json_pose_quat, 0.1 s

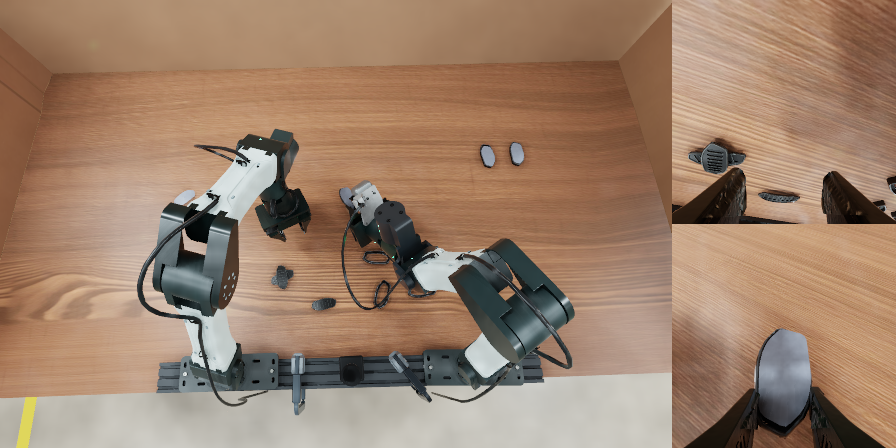R 349 -18 55, 72 49 -49, 56 -83 0, 30. L 288 120 64, -30 -15 -94, 41 -91 1, 36. Camera 19 0 903, 32 3 -95, -2 -100 -4
{"right": {"position": [0.349, -0.018, 0.055], "rotation": [0.149, -0.826, -0.254, -0.480], "gripper": 0.030}, "left": {"position": [0.288, 0.120, 0.064], "rotation": [0.042, 0.964, 0.203, -0.165], "gripper": 0.036}}

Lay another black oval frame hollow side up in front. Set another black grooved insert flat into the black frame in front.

{"right": {"position": [0.357, -0.087, 0.070], "rotation": [0.121, -0.834, -0.212, -0.494], "gripper": 0.025}, "left": {"position": [0.231, 0.146, 0.061], "rotation": [0.030, 0.971, 0.153, -0.180]}}
